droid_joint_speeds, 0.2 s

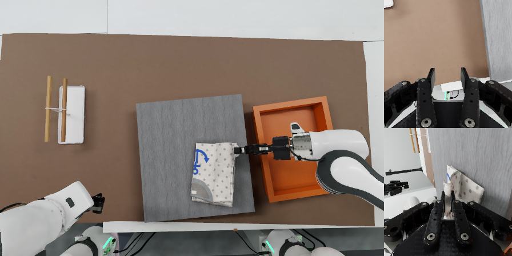R joints -92 49 101 -147 28 143 -12, 419 -167 166, -7 90 -43, -3 -43 -90, 12. L joints -20 -48 -9 -148 -6 101 -10, 279 292 239, 0 0 -100, -16 -99 0, 44. Camera 433 -1 884, 9 -1 -100, 1 -100 1

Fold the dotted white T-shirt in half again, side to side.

[0.00, 0.00, 0.00, -0.01, 0.00, 0.02, -0.02, 1.00, 0.00, 0.00, 0.00, 0.00, 0.00, 0.00, 0.00, 0.50]
